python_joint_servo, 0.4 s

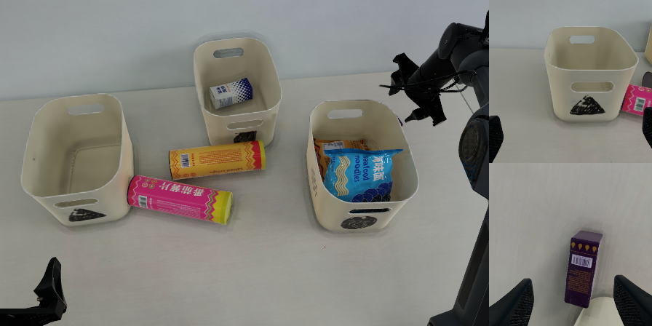R joints -16 128 -109 8 60 52, 501 -425 118, 31 2 -95, -91 -29 -30, 64. L joints 2 0 1 -1 19 3, 181 304 191, 96 2 -29, 4 -100 7, 105. Camera -37 -4 728, 57 -7 -82, -12 -99 0
right.servo_j([-0.280, 2.236, -1.910, 0.144, 1.054, 0.910])
right.gripper.move(0.064)
left.servo_j([0.027, 0.003, 0.010, -0.025, 0.340, 0.049])
left.gripper.move(0.105)

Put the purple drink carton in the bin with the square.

right.servo_j([-0.292, 2.272, -1.903, 0.170, 1.070, 0.969])
right.gripper.move(0.065)
